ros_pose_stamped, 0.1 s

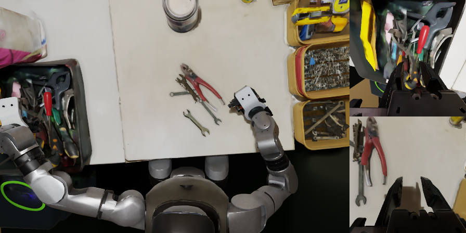R 297 -176 53, 59 25 -76, 55 -82 16, 37. L 213 474 170, 15 23 -96, 18 -96 -20, 32. Camera 292 -7 874, -9 6 -99, 0 -100 -6
right_pose: {position: {x: 0.2971, y: -0.1765, z: 0.0532}, orientation: {x: -0.889, y: -0.302, z: -0.343, w: 0.024}}
right_gripper: {position: 0.0371}
left_pose: {position: {x: 0.2128, y: 0.4741, z: 0.1698}, orientation: {x: -0.987, y: -0.079, z: -0.087, w: 0.110}}
left_gripper: {position: 0.0315}

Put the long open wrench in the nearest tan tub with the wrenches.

right_pose: {position: {x: 0.2788, y: -0.1566, z: 0.0492}, orientation: {x: -0.878, y: -0.321, z: -0.352, w: 0.041}}
right_gripper: {position: 0.0380}
left_pose: {position: {x: 0.2128, y: 0.4741, z: 0.1698}, orientation: {x: -0.987, y: -0.079, z: -0.087, w: 0.109}}
left_gripper: {position: 0.0323}
